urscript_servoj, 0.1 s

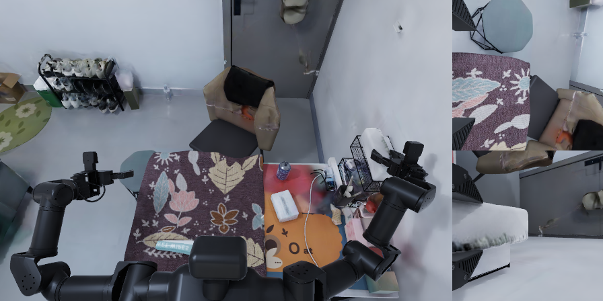R joints -41 -57 -19 -80 -1 70 57, 566 -678 355, 84 -1 -55, -2 -100 0, 66. L joints 6 82 32 -97 108 71 13, 492 452 262, 60 -22 -77, -7 -97 22, 108. Camera -80 -40 1321, 55 3 -83, 3 -100 -1
servoj([-0.7095, -0.9891, -0.3367, -1.4044, -0.0196, 1.2246, 0.9913]) # right
rq_move(99) # right
servoj([0.1129, 1.4293, 0.5557, -1.7002, 1.8875, 1.2329, 0.2245]) # left
rq_move(0) # left

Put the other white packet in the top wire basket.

servoj([-0.6910, -0.9807, -0.3525, -1.4092, -0.0172, 1.2153, 0.9869]) # right
rq_move(152) # right
